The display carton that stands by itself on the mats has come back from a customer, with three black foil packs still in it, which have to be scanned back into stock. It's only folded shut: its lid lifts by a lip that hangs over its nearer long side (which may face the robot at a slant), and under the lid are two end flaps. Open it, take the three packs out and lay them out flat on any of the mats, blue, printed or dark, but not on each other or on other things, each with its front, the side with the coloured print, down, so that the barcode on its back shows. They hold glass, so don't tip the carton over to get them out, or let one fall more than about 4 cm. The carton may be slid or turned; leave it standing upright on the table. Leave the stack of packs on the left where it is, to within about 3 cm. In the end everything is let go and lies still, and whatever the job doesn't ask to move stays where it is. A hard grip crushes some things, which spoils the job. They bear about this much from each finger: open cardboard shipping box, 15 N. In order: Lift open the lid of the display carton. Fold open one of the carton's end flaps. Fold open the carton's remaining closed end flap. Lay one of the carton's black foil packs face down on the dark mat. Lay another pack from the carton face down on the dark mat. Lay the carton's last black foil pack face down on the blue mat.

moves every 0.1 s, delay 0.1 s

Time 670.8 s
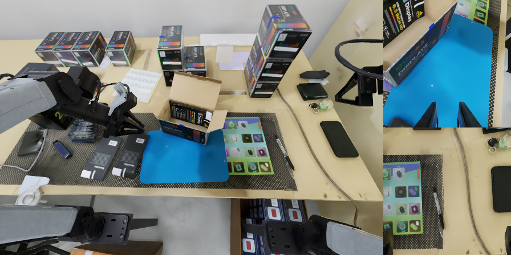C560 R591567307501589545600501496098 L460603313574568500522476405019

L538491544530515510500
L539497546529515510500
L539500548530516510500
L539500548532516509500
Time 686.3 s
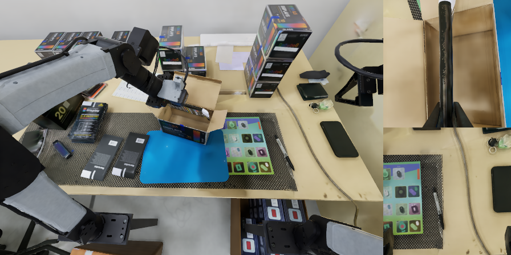C560 R591567307501589545600501496098 L488599335556582511465536413010

L498477494
L499482496
L501480499503499498500
L502480501504499498500
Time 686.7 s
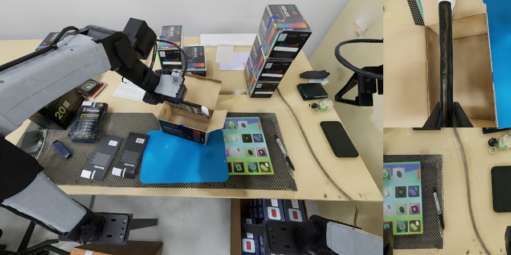C560 R591567307501589545600501496098 L487596333555583509465533413010

L502480502504499498500
L502482502504499498500
L501489502503499499500
L500497501
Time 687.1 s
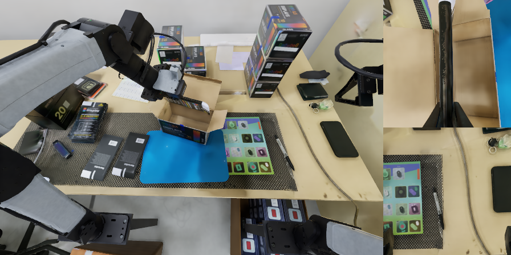C560 R591567307501589545600501496098 L487591333557581512466537414010

L500502501
L500503501
L500503501
L500503501
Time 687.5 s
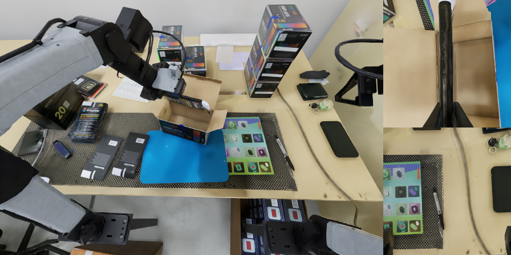C560 R591567307501589545600501496098 L487590333557581513466537414010

L500503501
L500503501
L500503501
L500503501
L500503501
L500503501
L500503500
L500503500
L500503500
L500503500
L500503500
L496492485503498499500
L491481471507495498500
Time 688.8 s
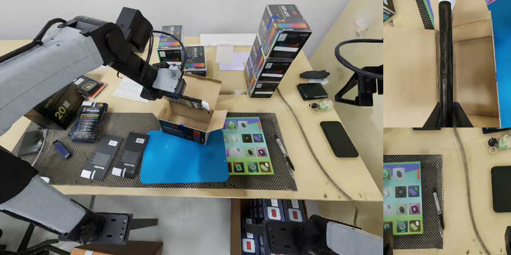C560 R591567307501589545600501496098 L487591333556582513466537413010

L488475459510494497500
L488465461515493495500
L492469473515493495500
L492484476513492496500
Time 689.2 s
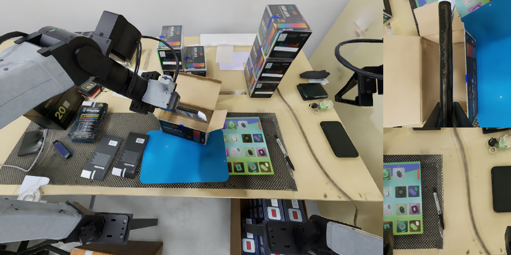C560 R591567307501589545600501496098 L483585318556580520469542415010

L491496475512491497500
L490500476511492497500
L493501477513491496500
L496504479515491494500
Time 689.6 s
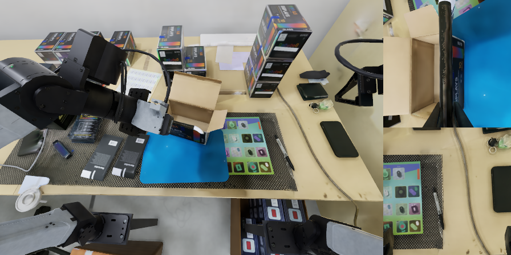C560 R591567307501589545600501496098 L480585306555579528473549417010

L498510481514491495500
L504515487515490494500
L512516495516489493500
L514517499515489493500
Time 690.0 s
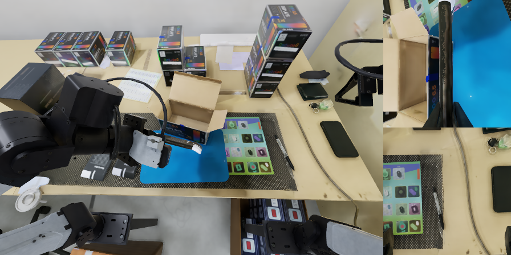C560 R591567307501589545600501496098 L479592294554576536476556421010

L518516505516487492500
L521515510518486490500
L521512511517487489500
L521513514517486488500
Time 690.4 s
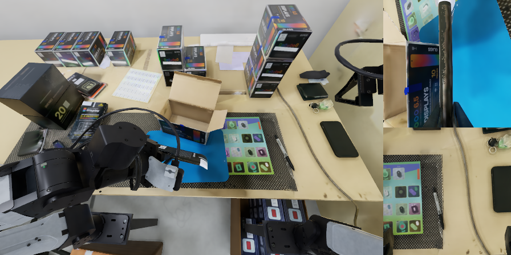C560 R591567307501589545600501496098 L484604288551573544477562425010

L524514518518486488500
L523514517517487488500
L520516520517487488500
L519512524517487486500
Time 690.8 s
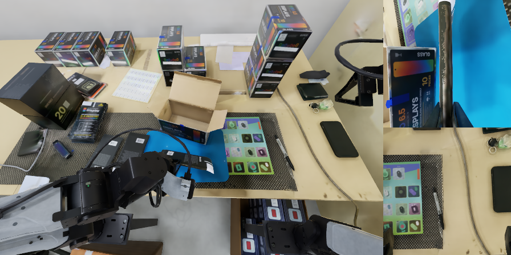C560 R591567307501589545600501496098 L489616287548568555481569431010

L518510524516488486500
L514506520513490486500
L511499516511492486500
L507498513509494488500
